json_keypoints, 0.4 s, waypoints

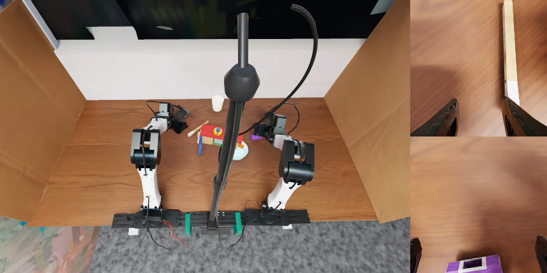R 463 -295 94, 77 12 -63, 3 -99 -16, 87. L 497 138 75, 46 -50 -73, -72 -69 2, 32. Camera -184 42 995, 55 -2 -84, -2 -100 1
{"right": {"points": [371.0, -309.6, 169.5, 461.4, -241.7, 102.5, 464.9, -347.6, 85.8]}, "left": {"points": [442.2, 198.7, 162.6, 478.5, 120.2, 75.4, 515.9, 156.2, 74.1]}}

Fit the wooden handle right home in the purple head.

{"right": {"points": [296.1, -302.5, 119.9, 389.9, -233.2, 59.0, 406.9, -339.8, 59.6]}, "left": {"points": [375.2, 228.3, 121.1, 420.4, 133.8, 56.9, 460.3, 168.0, 56.0]}}
